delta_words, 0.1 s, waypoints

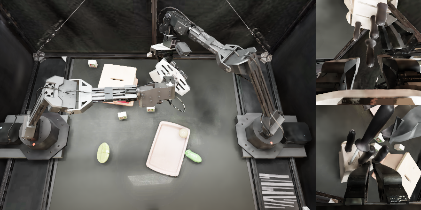R 35 811 516, -11 80 -59, -73 -47 -51, 2. L 93 745 477, 18 62 76, -69 -48 55, 29. Camera 955, 2 92 39, 100 -2 0

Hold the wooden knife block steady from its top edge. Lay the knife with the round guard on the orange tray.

R tipaway 1 open 1 L left 1 down 7 away 1 ccw 1 open 1
